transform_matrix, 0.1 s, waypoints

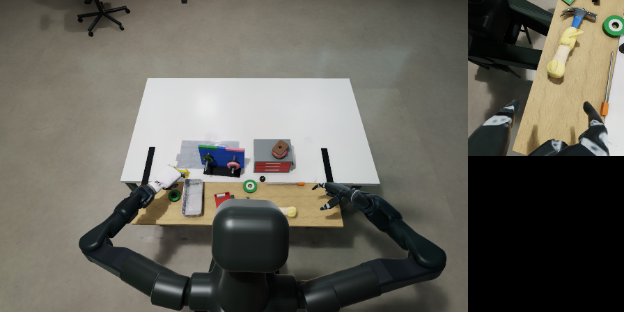R 388 -305 178, -16 47 -87, 95 30 -2, 79, tips 8 75 177, 7 171 186, -5 90 119, -23 94 124, -42 95 121. L 486 306 110, 30 -12 -95, 74 -60 31, 38, tips -14 107 165, -14 169 173, 1 110 113, 22 112 112, 38 116 113. Camera -89 12 1257, 53 4 -85, 4 -100 -1
right matrix: -0.250 0.955 -0.161 0.388 0.832 0.297 0.468 -0.305 0.495 -0.017 -0.869 0.178; gripper: 0.079; thumb: 0.008 0.075 0.177; index: 0.007 0.171 0.186; middle: -0.005 0.090 0.119; ring: -0.023 0.094 0.124; little: -0.042 0.095 0.121
left matrix: 0.607 0.735 0.301 0.486 0.789 -0.602 -0.121 0.306 0.092 0.311 -0.946 0.110; gripper: 0.038; thumb: -0.014 0.107 0.165; index: -0.014 0.169 0.173; middle: 0.001 0.110 0.113; ring: 0.022 0.112 0.112; little: 0.038 0.116 0.113

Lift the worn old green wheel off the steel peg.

right matrix: -0.245 0.957 -0.154 0.388 0.836 0.289 0.467 -0.305 0.491 -0.014 -0.871 0.178; gripper: 0.084; thumb: 0.008 0.077 0.177; index: 0.007 0.169 0.187
left matrix: 0.653 0.620 0.434 0.504 0.723 -0.682 -0.113 0.282 0.225 0.388 -0.894 0.132; gripper: 0.045; thumb: -0.014 0.108 0.165; index: -0.014 0.168 0.173
